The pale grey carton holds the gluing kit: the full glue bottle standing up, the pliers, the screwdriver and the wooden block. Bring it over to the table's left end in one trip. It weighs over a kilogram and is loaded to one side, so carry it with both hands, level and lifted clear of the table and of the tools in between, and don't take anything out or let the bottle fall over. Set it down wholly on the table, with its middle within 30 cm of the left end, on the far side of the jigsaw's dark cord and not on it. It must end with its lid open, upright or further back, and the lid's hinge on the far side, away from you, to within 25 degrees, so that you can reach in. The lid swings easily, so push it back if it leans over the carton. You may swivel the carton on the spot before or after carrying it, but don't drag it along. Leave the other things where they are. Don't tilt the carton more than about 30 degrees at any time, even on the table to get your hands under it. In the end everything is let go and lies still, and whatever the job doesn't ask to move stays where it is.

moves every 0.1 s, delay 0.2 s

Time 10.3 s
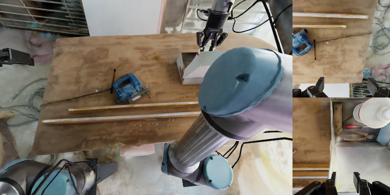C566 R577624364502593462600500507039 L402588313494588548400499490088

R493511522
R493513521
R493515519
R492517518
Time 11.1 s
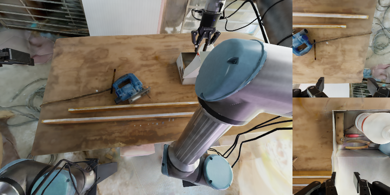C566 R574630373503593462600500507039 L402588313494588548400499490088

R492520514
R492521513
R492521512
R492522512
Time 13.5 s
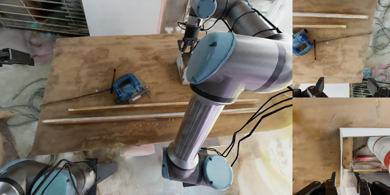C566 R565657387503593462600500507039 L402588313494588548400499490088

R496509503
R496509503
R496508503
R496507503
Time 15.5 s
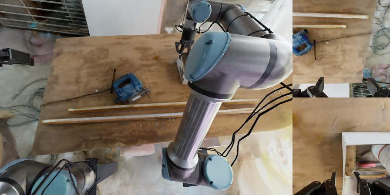C566 R563663389503593462600500507039 L402588313494588548400499490088

hold
hold
hold
hold
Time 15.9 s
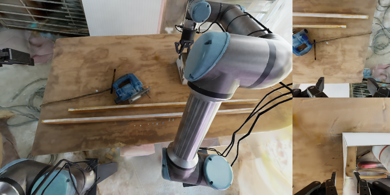C566 R563663389502593462600500507039 L402588313494588548400499490088

hold
R501505497
R501509495
R501513493
R501514493
R501513493
R502512494
R502512494
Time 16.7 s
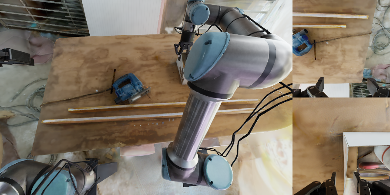C566 R563666388502592462600500507039 L402588313494588548400499490088

R502511495
R502510495
R502509496
R502507496
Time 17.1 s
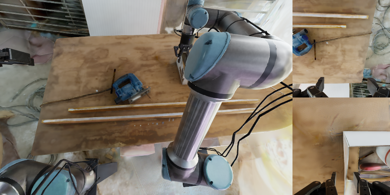C566 R563669387502592462600500507039 L402588313494588548400499490088

R502506496
R502506497
R502505497
R502505497
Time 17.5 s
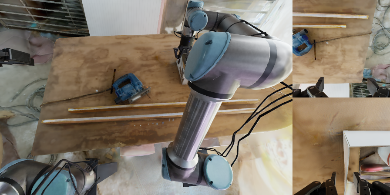C566 R563671386502592462600500507039 L402588313494588548400499490088

R502504497
R502504497
R502503498
R502503498
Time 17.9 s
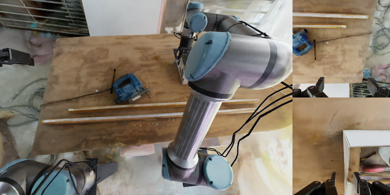C566 R563672385502592462600500507039 L402588313494588548400499490088

R502503498
R502503498
R501503498
R501503498
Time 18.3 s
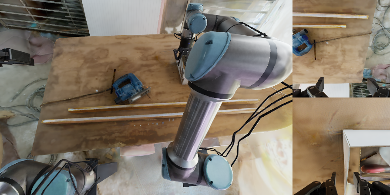C566 R563673385502592462600500507039 L402588313494588548400499490088

R501503498
R502503498
R502504498
R502503498
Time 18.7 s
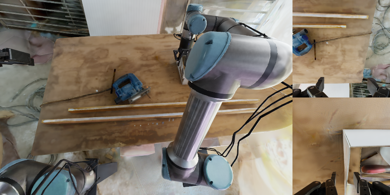C566 R563674385502593462600500507039 L402588313494588548400499490088

R502502498
R501501499
hold
hold
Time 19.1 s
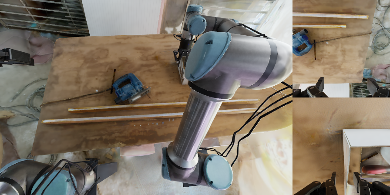C566 R563675384502593462600500507039 L402588313494588548400499490088

hold
hold
R501499500500499500460
R500500500500499500460
R500500500500499500460
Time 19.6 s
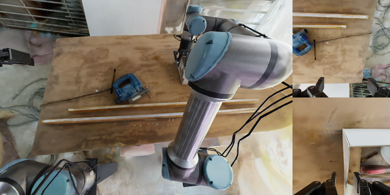C566 R564675384502593462600500507039 L402588313494588548400499490088

hold
R500500500500500500472
R500500500500500500488
R500500500500500500492
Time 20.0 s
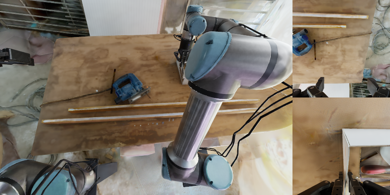C566 R564675384503593462600500507010 L402588313494588548400499490088

R500500500500500500492
R500500500500500500492
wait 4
R500497500
R500494500
R500493506500506500492
R500492512500512500492
R501493516501515500492
R502496519500519500492
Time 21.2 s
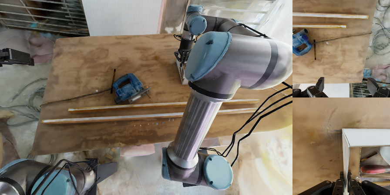C566 R564674384502592462600500506008 L402588313494588548400499490088

R503498521500521500492
R503499520500520500492
R504500521500522500492
R506500521500523500492
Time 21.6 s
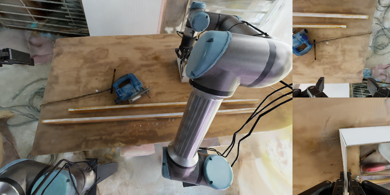C566 R564673388497593462600500492008 L402588313494588548400499490088

R506500520500521500492
R507500520500522500492
R508500521500522500492
R508500519500520500492
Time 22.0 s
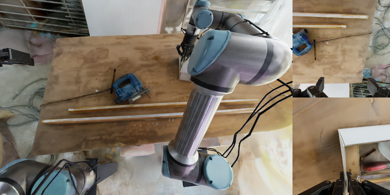C566 R565673393491593464597500475008 L402588313494588548400499490088

R509500519500521500492
R510500519500522500492
R510500518500521500492
R511501518500522501492
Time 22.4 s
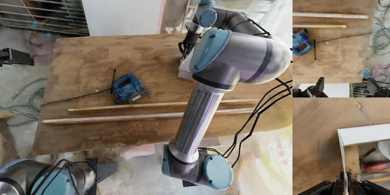C566 R567673398485593466591500458008 L402588313494588548400499490088

R512501518500523501492
R512501517500521501491
R513500517500522500491
R515500517500522500491
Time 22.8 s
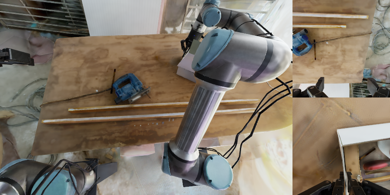C566 R569673402479593469582500443009 L402588313494588548400499490088

R514500516500520500491
R515500516500521500491
R516500516500522500491
R515500514500521500491
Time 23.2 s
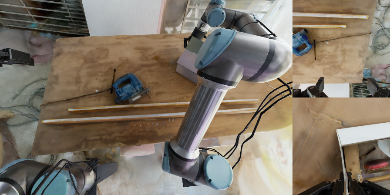C566 R573673406474593474571500429009 L402588313494588548400499490088

R517500513500522500491
R518500513500523501491
R517501512500521501491
R518501511499522501491
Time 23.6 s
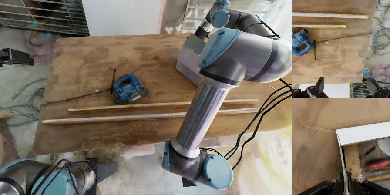C566 R576673409470593479557500418009 L402588313494588548400499490088

R519501510499522501491
R517501509499520500491
R519501508500521500491
R519501508500522500491
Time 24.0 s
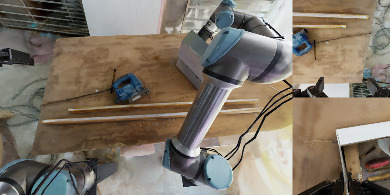C566 R581673412466593484542500409009 L402588313494588548400499490088

R519500507500521500491
R518499507500520500491
R518499506500519501491
R517499505500518501491
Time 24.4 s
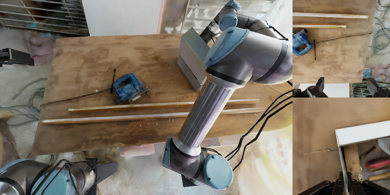C566 R585673414464593490526500403009 L402588313494588548400499490088

R515499504500516501490
R514499503500515500490
R513498502500514500490
R512498502500513500490
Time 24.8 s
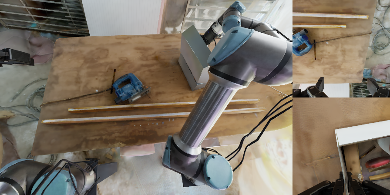C566 R589673415463593495511499401009 L402588313494588548400499490088

R511498502500512500490
R510499502500511500490
R509499501501510500490
R507499501501508500490
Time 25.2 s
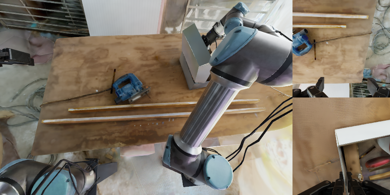C566 R592673416463593499500499400010 L402588313494588548400499490088

R506499501501507501490
R506498501500506501490
R505498501500506501490
R505498500500506500490
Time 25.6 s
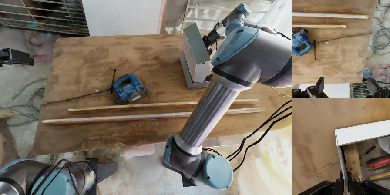C566 R594673416463593502493500400010 L402588313494588548400499490088

R505499500500506500490
R504499500500505500490
R504499500500505500490
R504499501500505500490
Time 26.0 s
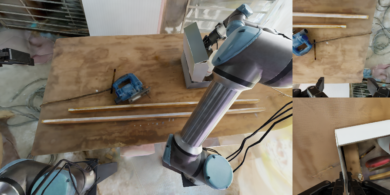C566 R595673416463593504489500401010 L402588313494588548400499490088

R504499501500505500490
R504498501500505501490
R504498501501505501490
R504498500501504501490
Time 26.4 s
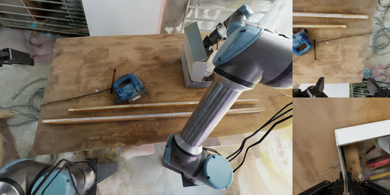C566 R596673416463593505485499401010 L402588313494588548400499490088

R504499500500504500490
R504499500500504500490
R503499500500503500490
R502499500
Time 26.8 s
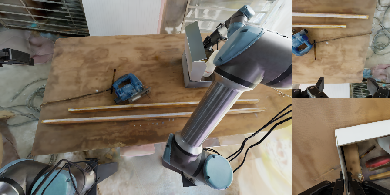C566 R597673416463593507482500402010 L402588313494588548400499490088

R502499500
hold
hold
hold
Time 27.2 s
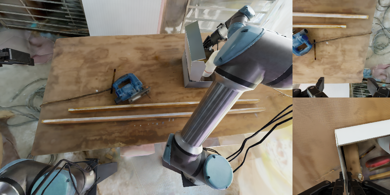C566 R598673416463593507480500402010 L402588313494588548400499490088

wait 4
R505500500500506500490
R511500499500511500490
R516501498500516500490
R520501496500519500490
R522502494500521500490
R523502494500521500490
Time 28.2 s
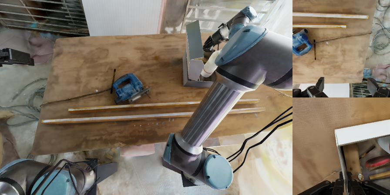C566 R600673416464593510472500404010 L402588313494588548400499490088

R523502492500522500490
R523501491500522500490
R523501490500522500490
R522501489500522500490
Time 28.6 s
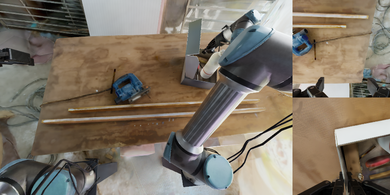C566 R606673414466593516456500410010 L402588313494588548400499490088

R522501488500522500490
R522501488500522500490
R521500486500522500490
R521500485500522500490
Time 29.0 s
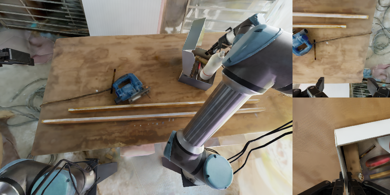C566 R611673412470593522440500420010 L402588313494588548400499490088

R520500485500522500490
R519501484500522500490
R518501483500522500490
R518501482499522500490
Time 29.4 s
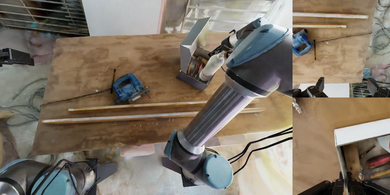C566 R616673409474593528426500432010 L402588313494588548400499490088

R517501481499522500490
R516501480499522499490
R515500480500522499490
R514500479500522499490
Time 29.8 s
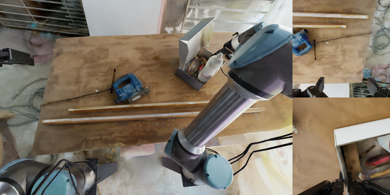C566 R620673405480593532415499447010 L402588313494588548400499490088

R513500478500522499490
R513501478500522500490
R512501477500522500490
R511501477500523500490
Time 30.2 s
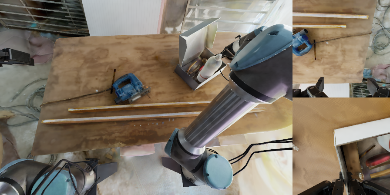C566 R623673400486593535407500464010 L402588313494588548400499490088

R510501477500522500490
R508500476500522500490
R507500476500522500490
R506500476500522500490
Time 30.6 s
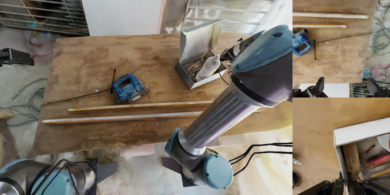C566 R626673395493593537402499481010 L402588313494588548400499490088

R505500476500522499490
R504501476500522499490
R503501477500521499490
R502501481500517500490
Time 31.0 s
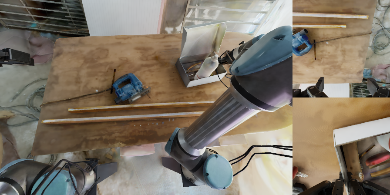C566 R627673389499593538400499500010 L402588313494588548400499490088

R501500483500515500490
R500500484499514500490
R500500485499513500490
R500500486499513499490
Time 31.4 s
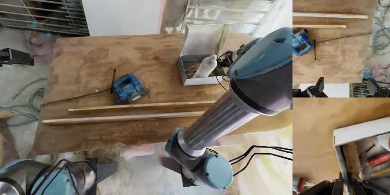C566 R628673384505593537401499515010 L402588313494588548400499490088

R500500487500512499490
R500500489500510499490
R499500490500509499490
R499501491500508500490
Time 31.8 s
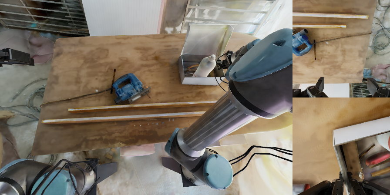C566 R628673381509593536403500526010 L402588313494588548400499490088

R499501491500508500490
R499501492500507500490
R499500493500507500490
R499500493500506499490
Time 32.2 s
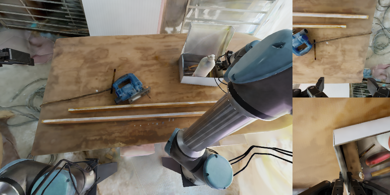C566 R627673378512593535405499532010 L402588313494588548400499490088

R499500494500505499490
R499500494500505499490
R499501495500504499490
R499501495499504500490
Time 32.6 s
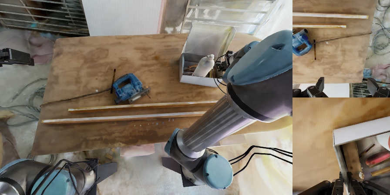C566 R627673377514593535407499537010 L402588313494588548400499490088

R500501495499504500490
R500501495499504500490
R500501495499504500490
R500502497500498499490
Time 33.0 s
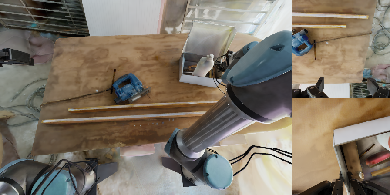C566 R626673376515593534409499540010 L402588313494588548400499490088

R500503498500491499490
R500503499500488499490
R500503499500484500490
R500504499500482500490
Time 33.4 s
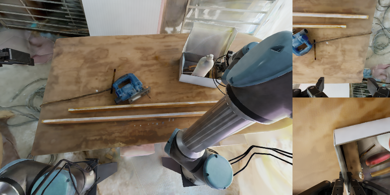C566 R626673375515593534408500540010 L402588313494588548400499490088

R500504499500483500491
R500503499500487500492
R500503499499491500492
R500503499499495500493
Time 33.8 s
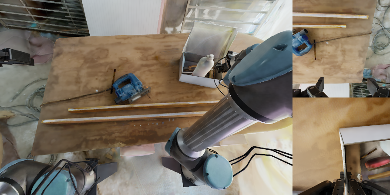C566 R626674375510593537404500527007 L402588313494588548400499490088

R500503499
R500503499
R500503499
R500503499
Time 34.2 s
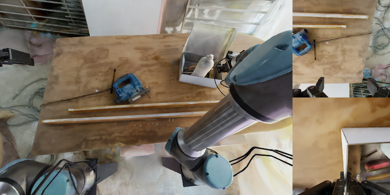C566 R626674375508593537402500521007 L402588313494588548400499490088

R500503499
R500503499
R500503499
R500503499
R500503499
R500503499
R500503499 L503500504
R500503499 L510501517
R500503499 L523503536500502500500
R500503499 L541506560500504500500
